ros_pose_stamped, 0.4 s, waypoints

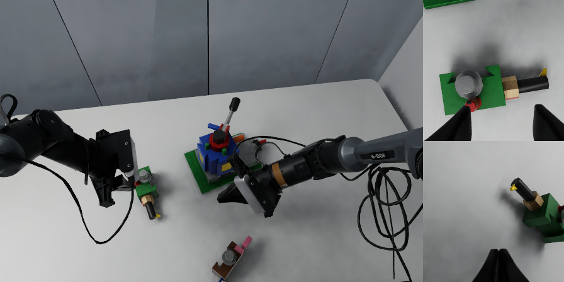R 262 -13 96, 2 82 -57, 56 47 68, 0. L 319 188 138, 6 -41 -91, -99 -11 -2, 44. Camera 10 48 710, 55 -8 -83, -14 -99 0
right_pose: {position: {x: 0.2622, y: -0.0131, z: 0.0958}, orientation: {x: -0.265, y: -0.846, z: -0.444, w: 0.129}}
right_gripper: {position: 0.0000}
left_pose: {position: {x: 0.3187, y: 0.1878, z: 0.1382}, orientation: {x: 0.726, y: -0.655, z: 0.163, w: 0.133}}
left_gripper: {position: 0.0444}

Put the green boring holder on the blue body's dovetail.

right_pose: {position: {x: 0.2622, y: -0.0131, z: 0.0958}, orientation: {x: -0.266, y: -0.846, z: -0.444, w: 0.129}}
left_pose: {position: {x: 0.3493, y: 0.1931, z: 0.1238}, orientation: {x: 0.770, y: -0.584, z: 0.203, w: 0.156}}
left_gripper: {position: 0.0445}
